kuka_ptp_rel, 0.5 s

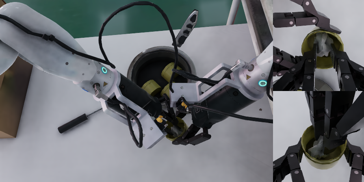R joints 105 -67 -118 55 -39 -51 4, 337 2 93, -15 56 -81, 99 6 -14, 61. L joints -83 59 67 -68 91 69 30, 341 7 104, -8 -53 -84, -55 73 -41, 21. Camera 149 -2 701, 44 17 -88, 8 -99 -15

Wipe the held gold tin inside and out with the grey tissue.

R: PTP_REL {A1 0.00, A2 -0.06, A3 0.00, A4 0.06, A5 0.12, A6 0.04, A7 0.03}
R: GRIP(50.3)
L: PTP_REL {A1 -2.70, A2 -6.61, A3 -2.17, A4 -3.65, A5 -4.50, A6 4.76, A7 -1.47}
L: GRIP(10.7)
